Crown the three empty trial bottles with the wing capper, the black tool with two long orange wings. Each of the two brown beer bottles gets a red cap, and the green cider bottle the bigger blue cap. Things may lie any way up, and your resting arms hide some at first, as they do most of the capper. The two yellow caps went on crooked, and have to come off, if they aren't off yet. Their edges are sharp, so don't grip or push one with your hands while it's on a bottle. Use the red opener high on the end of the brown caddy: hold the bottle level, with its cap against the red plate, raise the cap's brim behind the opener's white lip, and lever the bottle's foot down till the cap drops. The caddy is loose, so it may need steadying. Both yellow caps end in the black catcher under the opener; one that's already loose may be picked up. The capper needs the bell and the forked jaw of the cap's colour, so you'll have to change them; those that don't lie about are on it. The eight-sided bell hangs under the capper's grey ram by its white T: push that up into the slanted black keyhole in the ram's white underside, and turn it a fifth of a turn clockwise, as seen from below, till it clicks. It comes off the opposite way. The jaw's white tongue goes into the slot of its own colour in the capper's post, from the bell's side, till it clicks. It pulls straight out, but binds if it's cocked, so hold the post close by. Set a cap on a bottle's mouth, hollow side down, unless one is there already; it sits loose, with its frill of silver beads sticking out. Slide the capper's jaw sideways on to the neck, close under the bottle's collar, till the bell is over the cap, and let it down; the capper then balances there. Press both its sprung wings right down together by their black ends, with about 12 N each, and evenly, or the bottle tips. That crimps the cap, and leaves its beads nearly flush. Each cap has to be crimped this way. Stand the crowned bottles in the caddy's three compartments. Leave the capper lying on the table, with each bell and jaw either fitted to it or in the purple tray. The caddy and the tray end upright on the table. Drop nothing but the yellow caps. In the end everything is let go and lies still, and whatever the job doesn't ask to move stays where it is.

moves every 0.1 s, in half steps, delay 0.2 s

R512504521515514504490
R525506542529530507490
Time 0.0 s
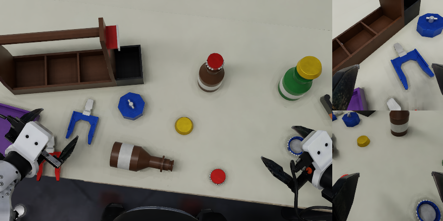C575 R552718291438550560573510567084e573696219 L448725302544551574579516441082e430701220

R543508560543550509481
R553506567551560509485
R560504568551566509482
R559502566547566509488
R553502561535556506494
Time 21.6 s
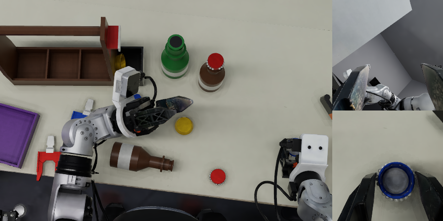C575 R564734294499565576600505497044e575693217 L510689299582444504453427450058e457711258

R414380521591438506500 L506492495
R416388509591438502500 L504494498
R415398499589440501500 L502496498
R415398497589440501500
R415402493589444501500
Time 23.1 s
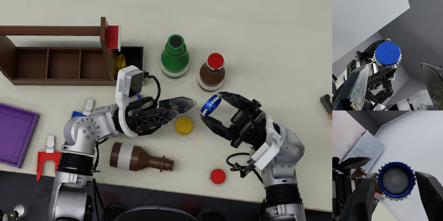C575 R517682300420446525556446562044e554709244 L511688298582443501451428451058e457710258

R497488494506498503500
R498490496506498501500
R498494496
R498496498
hold
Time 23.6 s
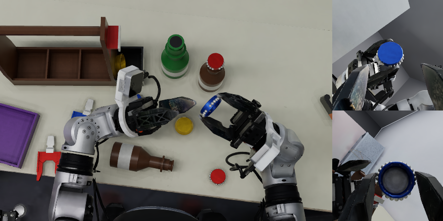C575 R517681299420444523556445561044e554709245 L511688298582443501451428451058e458710258

hold
L532484499
L562466497500502500500
L558464498
L536472500
L518486502
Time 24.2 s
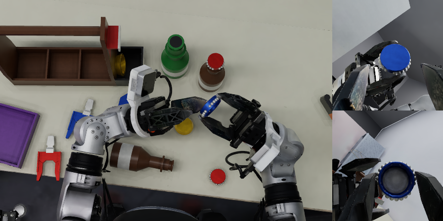C575 R516681299420444522556444561044e554709245 L517685298582442501450428452058e461711259

L512488501
L506492501
L504494500
L502496500
L502496500
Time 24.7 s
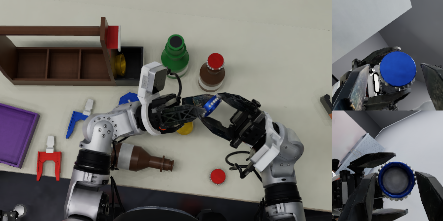C575 R516680299420444522556444561044e554709245 L521682298582443501451428452058e464710259

hold
L500496500
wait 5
L500500500500500500495
L500500500500500500495
L500500500500500500492
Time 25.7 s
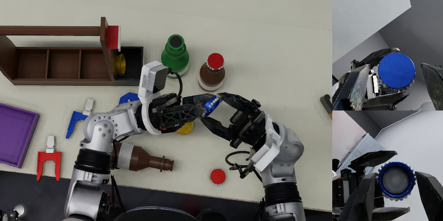C575 R516680299420444522556444561044e554709245 L521682298582443500450428451056e464710260

L500500500500500500492
L500500500500500500492
L500500500500500500492
L500500500500500500492
L500500500500500500492
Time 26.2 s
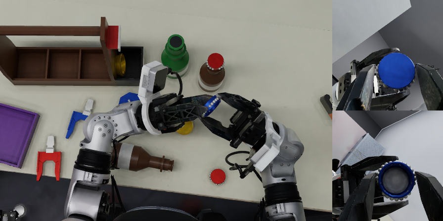C575 R516680299420444522556444561044e554709245 L521682298582443500450428451044e464710260

L500500500500500500495
L500500500500500500495
R500500500500500500514 L500500500500500500506
R500500500500500500511
R500500500498500500506
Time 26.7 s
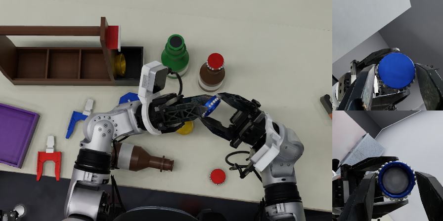C575 R516680299420444522556444561046e554709245 L521682298582443500450428451043e464710260

hold
hold
hold
R521518494
R541530488
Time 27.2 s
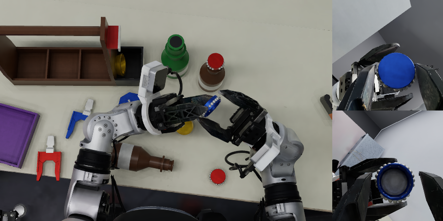C575 R516680299421444522557445561054e554709245 L521682298582443500450428451043e464710260

R557536488
R563536487
R538548500485498488500 L496510519506492519500
R511558513469494473500 L490520535512484541500
R486580520453486455500 L484530556519474564500
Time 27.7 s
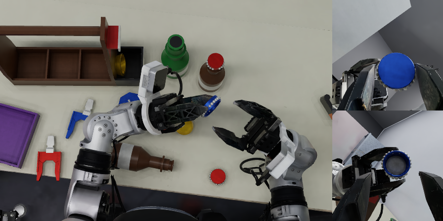C575 R524687296419446522554444563054e556708244 L521682299583444501451428451043e463709260

R476598519445482441500e547464505 L479534565522470576500
R476606519441480436500e546456515 L477538569525466582500
R476606517441480436500 L475542571523464584500
R476606517437482436505 L473542571523464584500
R482604518437486434505 L470542574523464584500
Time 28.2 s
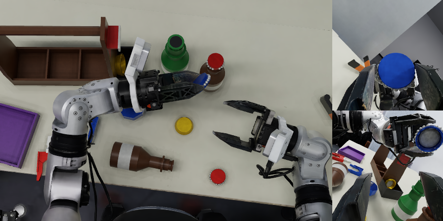C575 R522705299403489523525454585054e564702245 L517689312599491514502425434043e456702268

R488606517439492434500 L469544572523464584500
R492606517441498434500 L468544574525462586500
R496596515454504443500 L464540574527460584500
R495586513462508450500 L460538575531460581500
R501554508479508470500 L461534565527464566500
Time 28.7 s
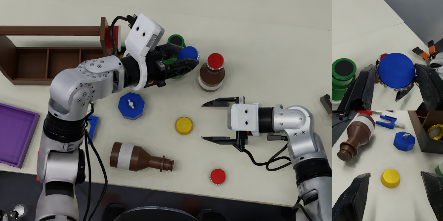C575 R517727302410543505500489599058e564694254 L511698327579545541559459431043e456692276

R505524508491506487500 L460532559526468552500
R507504507 L472518539517480530500
R503496510 L482502524511488513500
R503494508 L490492515506494503500
R501494508 L493492511506496501500e492492503
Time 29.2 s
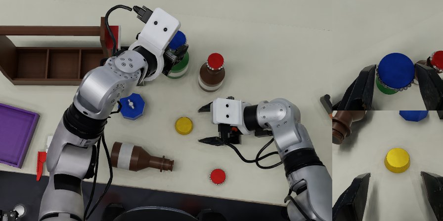C575 R517736302419558500502502600058e561693258 L505705337548562562580497440043e460688278

R501494508 L493492511504496502500
R501494506 L495492509
R500496504 L497494506
L494496505
L494496505
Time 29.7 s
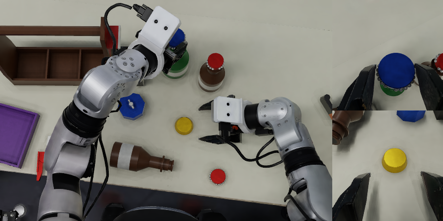C575 R517736303419558501503502600058e561693258 L504704338547562564581500441043e460687279

L496498502
hold
hold
hold
hold
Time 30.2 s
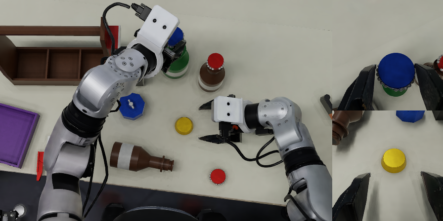C575 R517735304419558502503501600058e561693258 L503704339546561565581500442043e460687279

L506512499
L512524497
L512524497
L506516497
L500506500
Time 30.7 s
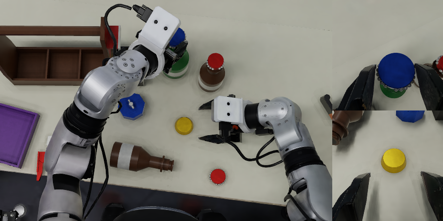C575 R517735304419558502503501600058e561693258 L505705339547561565581499442043e460688278

L500508498
L500508498
L500508498
L502504498
L502504498
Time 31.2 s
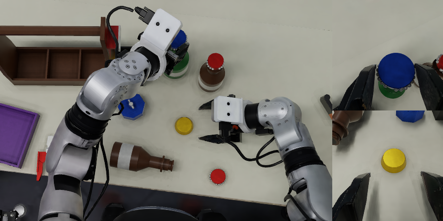C575 R517735304419558502503501600058e561693258 L505706339546561565581500442043e460689278

L500502500
hold
hold
hold
hold
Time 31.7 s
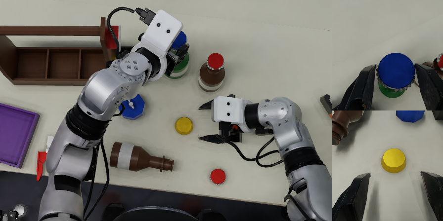C575 R517735304419558502503501600058e561693258 L505707339546561565581500442043e460689278

hold
hold
L498504500
L500508500
L500512500
L500514498
L500510498
L500506500
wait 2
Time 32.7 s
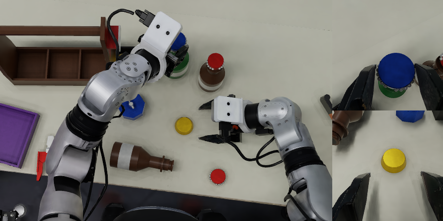C575 R517735304419558502503501600058e561693258 L505709339546561565582500442043e460690277

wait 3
L500504498
L500508498
L500506500500500500515
L502502500500500500515
L500500500500500500509
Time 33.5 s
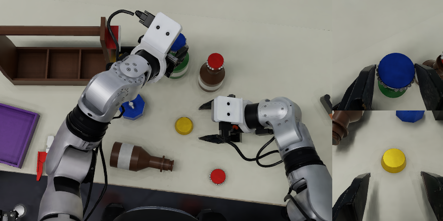C575 R517735304419558502503501600058e561693258 L505710339546561565582500442045e460691277

hold
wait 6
R474516501 L488474479
R446532502500500498500 L473446459
R450536501 L463414456505502493500
R472532501499500494500 L456402462511502491500
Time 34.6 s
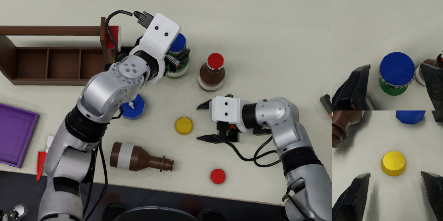C575 R514736304418557502503501600058e560694259 L503707337545561565582501443057e459690277

R490522501 L442392464519502486500
R494514499 L433386459524504483500
R498510498500500496460 L422396446528508477500
R498506498500500498460 L417412436531512473500
R500506498500500498460 L421442442529508475500e399516420
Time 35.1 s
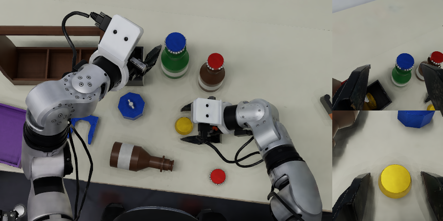C575 R508741304418558502503501600051e555696260 L489685330549549572583501444057e449687275

R500504498500500498465 L433460453530508479500e410520407
R500504498500498498465 L456480462526508481500
R500504496500498498465 L459486474524504483500
R498478500500504498490 L464494484521500488500
R494450503500508500490 L467502489517498492500
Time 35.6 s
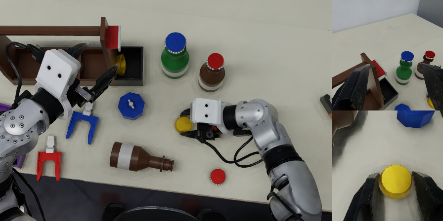C575 R507741304419558502503501600037e555696260 L474679319558529576580499439057e431691259

R469438525501534508490 L479500496512498495500
R441440549500558516490 L488494499508498497500
R438450559500572516490 L492494501
R446458558499574512490 L494500501
R455464551501570508490 L494502501
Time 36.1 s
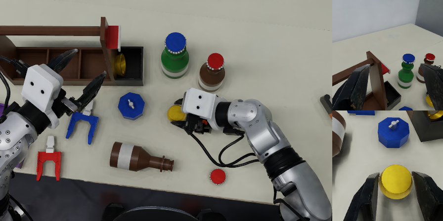C575 R502732310420556522527500596037e557696259 L470679317560519578579500439057e429696251

R461464546502568504490 L494502501
R468462544502564502490 L494502501
R472458541504562502490
R472460543504556502490
R471460545504550502490
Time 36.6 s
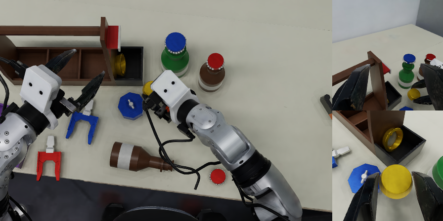C575 R491725321440552561571500570037e547701260 L469679317560518578580500439057e429696250

R481478530502530502490
R502496516500516498490
R507498507
R500496502
R496494500
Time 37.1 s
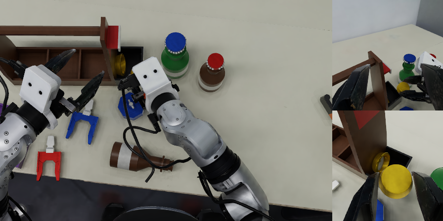C575 R487720327457551575587500550037e535701262 L469679317559518578580500440057e428696250

R496494500
R496494500
R496494500
R498494500
R498496500
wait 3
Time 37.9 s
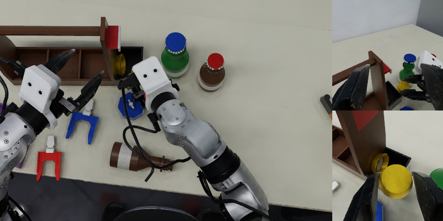C575 R487719328458551575587500549037e534701262 L469680317559519578580500440057e428696250

R482516522
R465534546
R471542545
R491544533
R498534522
R494530519
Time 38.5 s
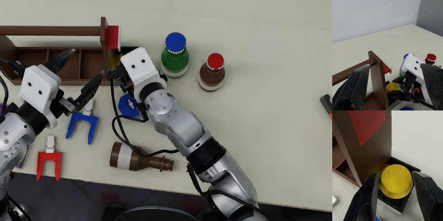C575 R481723334457550575587500550037e529697265 L469680317559519578580500440057e428696250

R497520512
R503514506
R502506502500500500514
R504502502500500500509
R502502500500500500506
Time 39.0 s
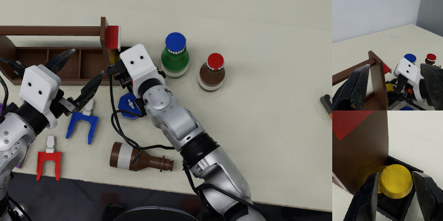C575 R480727337458550575587500549037e526695266 L469680317559519578580500440057e428696250

R504504500
R504504500
R502504498
R512486479
R522468461
R525450447
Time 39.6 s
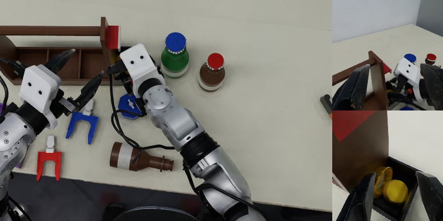C575 R480727336457550575587500549045e527695266 L469680317559519578580500440057e428696250

R516442442
R547460447492496505500
R577478452485496508500
R607492442479504508500
R620494433477510509500
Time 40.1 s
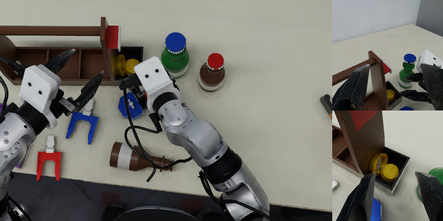C575 R490719327458552575587500549045e536702261 L469680317559519578580500440057e428696250

R629492428479516506500
R637490431480520504500
R637492429482520502505
R641496429482520500505e591486446
R637496427480518500500
